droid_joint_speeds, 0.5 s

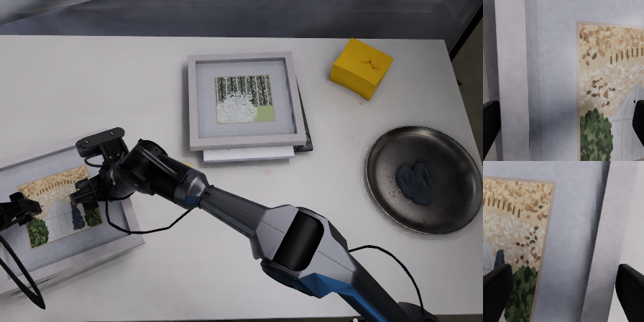R joints 65 139 -126 7 53 30, 302 216 98, 19 46 -87, 48 -81 -33, 80. L joints 36 78 -39 -29 49 36, 243 388 108, 38 -16 -91, 30 -91 28, 100. Camera 1 3 860, 42 -6 -91, -5 -100 4

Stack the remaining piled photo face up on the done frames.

[0.01, 0.16, -0.06, 0.01, -0.08, -0.02, 0.21, 0.05, 0.19, 0.11, -0.12, -0.20, 0.23, 0.00]
